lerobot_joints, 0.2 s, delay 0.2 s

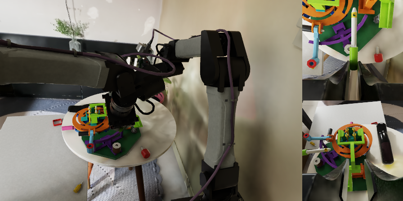R joints 4 114 90 -54 -75 -74, 384 -127 174, -2 97 -24, 100 0 -8, 27. L joints -70 116 102 -59 -37 -71, 224 -78 134, 64 0 -77, 9 -99 7, 13. Camera -269 -20 560, 80 -24 -55, -21 -97 11
{"right_j1.pos": 4.0, "right_j2.pos": 114.1, "right_j3.pos": 90.0, "right_j4.pos": -54.4, "right_j5.pos": -75.5, "right_j6.pos": -73.6, "right_grip.pos": 31, "left_j1.pos": -69.5, "left_j2.pos": 116.4, "left_j3.pos": 101.6, "left_j4.pos": -59.3, "left_j5.pos": -36.5, "left_j6.pos": -70.5, "left_grip.pos": 15}

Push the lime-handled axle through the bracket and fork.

{"right_j1.pos": 4.0, "right_j2.pos": 115.9, "right_j3.pos": 95.3, "right_j4.pos": -62.5, "right_j5.pos": -71.9, "right_j6.pos": -54.5, "right_grip.pos": 32, "left_j1.pos": -69.2, "left_j2.pos": 128.7, "left_j3.pos": 110.9, "left_j4.pos": -57.6, "left_j5.pos": -37.5, "left_j6.pos": -66.5, "left_grip.pos": 0}
